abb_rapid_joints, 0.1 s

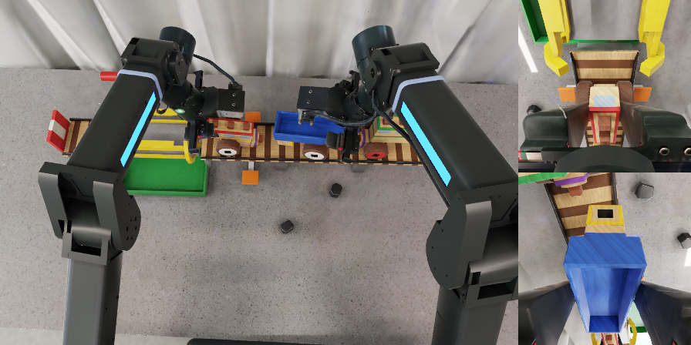R joints 8 132 111 -61 -17 -69, 466 -132 180, 8 30 -95, -98 20 -2, 52. L joints -11 152 136 -71 20 82, 499 98 135, -1 -35 -94, 100 -5 0, 31. Camera 150 3 845, 33 1 -94, -1 -100 -1
T_ROB_R: MoveAbsJ [8.3,132.3,110.8,-60.7,-16.8,-69.2], vmax, fine, tool0;
T_ROB_R: g_MoveTo 52.0;
T_ROB_L: MoveAbsJ [-10.7,151.8,136.1,-70.6,19.6,81.6], vmax, fine, tool0;
T_ROB_L: g_MoveTo 31.2;

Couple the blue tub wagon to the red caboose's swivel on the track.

T_ROB_R: g_MoveTo 11.4;
T_ROB_L: MoveAbsJ [-10.7,151.9,136.3,-70.8,19.0,81.6], vmax, fine, tool0;
T_ROB_L: g_MoveTo 0.0;
